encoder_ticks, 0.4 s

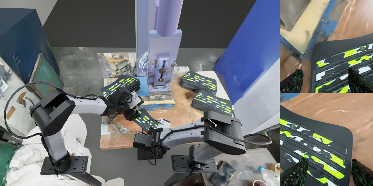R joints 78 84 33 -37 40 101, 149 -142 18, 63 -13 -77, -36 -92 -14, 58. L joints -46 105 53 1 15 8, 270 -36 29, 23 -62 -75, -88 -47 12, 59. Camera -176 -43 853, 57 -1 -82, -1 -100 0
2930,3009,2422,1627,2499,3196,58,1523,3242,2654,2062,2216,2134,59

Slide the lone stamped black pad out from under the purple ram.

2921,3040,2418,1648,2497,3184,59,1521,3273,2652,2059,2235,2169,59
